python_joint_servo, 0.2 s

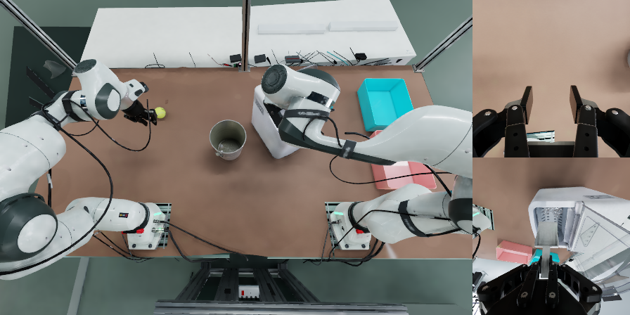R joints 36 -4 19 -108 -32 87 -55, 393 -221 415, 29 -50 -81, 90 42 7, 19. L joints -4 -21 -1 -144 -9 122 0, 413 457 273, 0 -12 -99, -1 -99 12, 45. Camera -31 43 1066, 32 1 -95, 0 -100 -1
right.servo_j([0.636, -0.063, 0.330, -1.876, -0.550, 1.527, -0.965])
right.gripper.move(0.019)
left.servo_j([-0.068, -0.375, -0.012, -2.512, -0.154, 2.135, 0.003])
left.gripper.move(0.045)

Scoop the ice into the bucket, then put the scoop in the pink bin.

right.servo_j([0.599, -0.110, 0.284, -1.963, -0.593, 1.633, -1.063])
right.gripper.move(0.000)
left.gripper.move(0.044)
